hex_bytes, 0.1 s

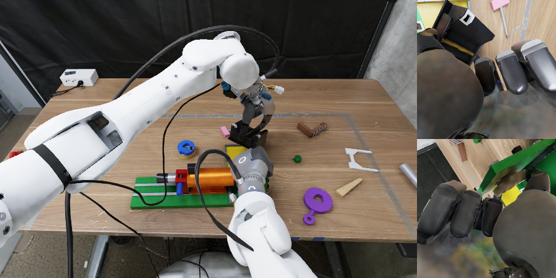R 118 556 358, 52 80 28, -2 34 -94, 51, tips -62 -136 229, -60 -199 229, -27 -140 130, -8 -146 122, 9 -152 116. L 103 513 489, -44 90 0, 62 30 72, 66, tips -68 135 220, -71 216 219, -28 152 127, -8 158 118, 9 162 111. Camera 642, -1 74 67, 100 2 0

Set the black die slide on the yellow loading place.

8067FD8098008008008CA80080080080080080080080080080080080080080080080080080080080080068D800800800800800800800800800800800800800800800
